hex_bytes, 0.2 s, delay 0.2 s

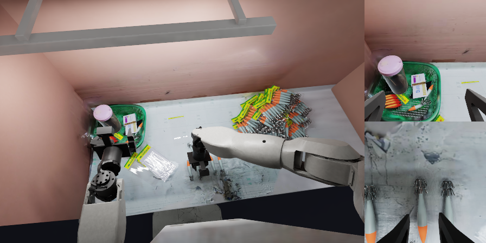R 94 904 188, 6 91 -41, -99 -1 -16, 32. L -227 606 251, -12 39 91, 99 2 12, 90. Base. Head -6 66. Camera 977, 1 90 44, 100 -1 0

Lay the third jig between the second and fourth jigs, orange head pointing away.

7598327A96597EEB8EA0780080080080080080001C800800800800800
